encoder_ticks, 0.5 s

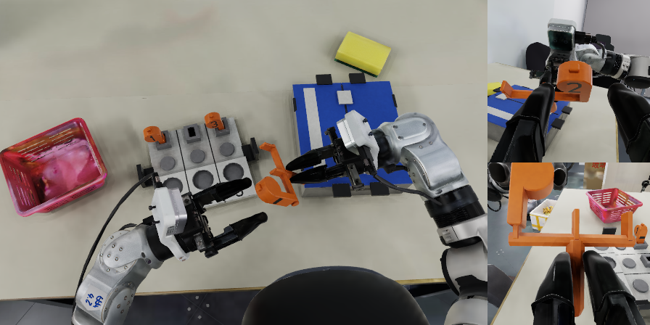R joints -60 -45 28 21 47 13 84, 286 -29 172, -20 97 -16, 98 20 -3, 14. L joints -11 41 5 -35 -60 22 -42, 233 42 216, 33 -92 20, -94 -31 12, 39. Camera 76 54 682, 41 -2 -91, -4 -100 0
1363,1536,2366,2285,2583,2197,3007,14,1928,2515,2107,1655,1370,2298,1575,39

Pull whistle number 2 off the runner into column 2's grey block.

1363,1536,2366,2285,2583,2197,3007,0,1869,2451,2043,1756,1412,2243,1501,38
